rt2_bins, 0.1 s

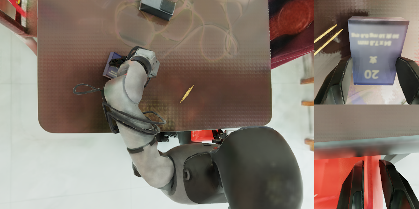R 70 -204 -54, 71 3 -71, -1 -100 -6, 16. L 300 230 39, 17 54 -83, 23 79 56, 50. Camera 133 227 728, 5 -20 -98, 2 -98 20

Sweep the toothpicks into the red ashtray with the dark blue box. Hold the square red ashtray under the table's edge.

0 128 128 128 128 128 128 250 126 121 128 128 128 129 133
